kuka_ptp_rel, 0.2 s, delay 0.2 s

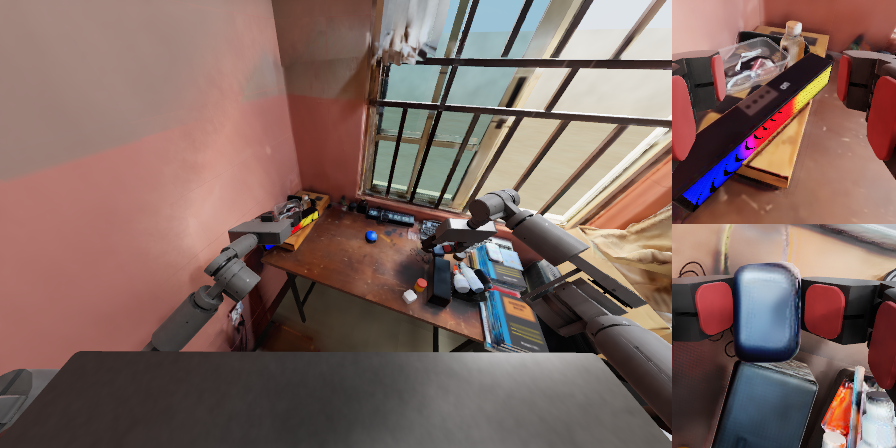R joints 157 -67 34 50 49 -76 -153, 738 -512 54, 34 -4 -94, -11 -99 0, 15. L joints -99 -93 136 -110 36 68 -44, 795 238 235, 90 -9 -43, -10 -100 1, 106. Torso joints 582. Base. Head 0 43. Camera 134 -1 795, 73 0 -68, 0 -100 0

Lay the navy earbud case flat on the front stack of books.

R: PTP_REL {A1 0.63, A2 0.13, A3 0.13, A4 0.56, A5 0.13, A6 -0.85, A7 0.19}
R: GRIP(6.4)
